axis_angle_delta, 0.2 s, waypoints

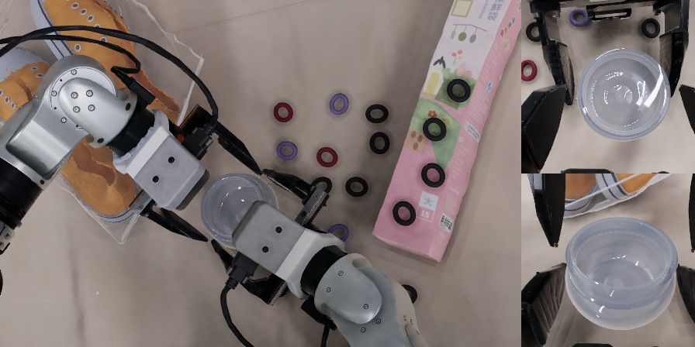R 259 63 24, 46 83 -32, 87 -49 -1, 82. L 264 75 56, -36 -53 -76, -82 57 0, 78. Camera 162 -191 713, 19 33 -93, 13 -94 -31

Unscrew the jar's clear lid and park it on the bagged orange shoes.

right position: 0.0 0.2 -0.1; rotation: 0.42 -0.60 0.68 0.2; gripper: 6.0
left position: -0.2 0.0 -0.6; rotation: 0.18 0.98 0.12 0.3; gripper: 5.0
